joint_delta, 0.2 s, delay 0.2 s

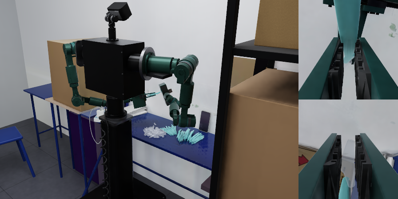R joints -82 97 69 -82 35 13 32, 499 63 289, 70 69 -15, 14 -34 -93, 12. L joints 87 98 -71 -69 23 -29 56, 422 95 278, 69 -70 20, -8 -34 -94, 10. Camera -1037 -1085 920, 72 60 -34, 64 -77 0

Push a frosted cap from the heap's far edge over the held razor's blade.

R496499498495501504500495 L499498500500499500499490
